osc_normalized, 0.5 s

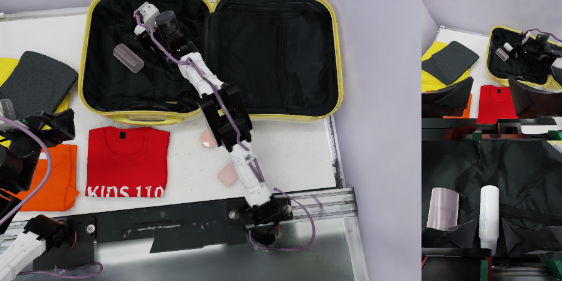R 594 -15 37, 64 56 -52, 65 -76 -1, 62. L 294 207 254, 96 -7 -28, -1 -97 23, 91. Camera 66 -159 885, 20 -2 -98, -10 -100 0

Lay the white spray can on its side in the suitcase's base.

[-0.002, 0.002, 0.000, 0.007, -0.008, -0.003, -0.37, 0.000, 0.000, 0.000, 0.000, 0.000, 0.000, -1.00]
